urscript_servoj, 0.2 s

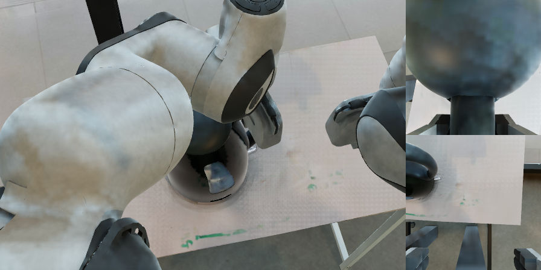R joints 0 -39 0 -159 -1 120 45, 324 -254 300, 0 -1 -100, 0 -100 1, 78. L joints 1 17 -37 -121 14 133 -99, 469 -83 200, 0 0 -100, 99 15 0, 36. Camera 61 91 987, 43 -11 -90, -25 -97 0
servoj([-0.0011, -0.6876, -0.0057, -2.7831, -0.0168, 2.0934, 0.7897]) # right
rq_move(0) # right
servoj([0.0090, 0.2972, -0.6414, -2.1033, 0.2376, 2.3279, -1.7201]) # left
rq_move(137) # left

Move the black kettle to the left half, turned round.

servoj([0.0148, 0.2529, -0.6493, -2.0890, 0.1958, 2.2822, -1.6909]) # left
rq_move(255) # left
